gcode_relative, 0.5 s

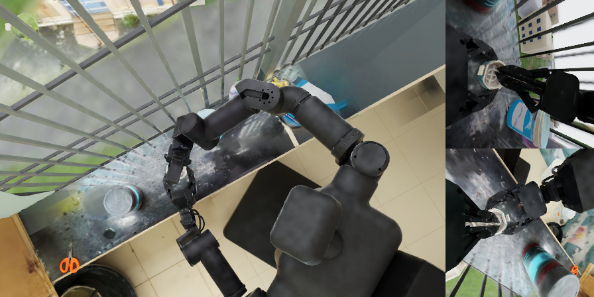R 468 71 44, 0 41 -91, 94 31 14, 6. L 464 70 14, 66 -56 -50, -65 -76 0, 76. Camera 286 9 1407, 5 -8 -100, -85 -53 0

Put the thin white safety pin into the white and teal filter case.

T1 G91 G1 X1.8 Y-4.6 Z-9.8 A-0.3 B-0.2 C0.1 S21.4
T2 G91 G1 X0.0 Y0.0 Z0.0 A0.0 B0.0 C0.0 S65.2
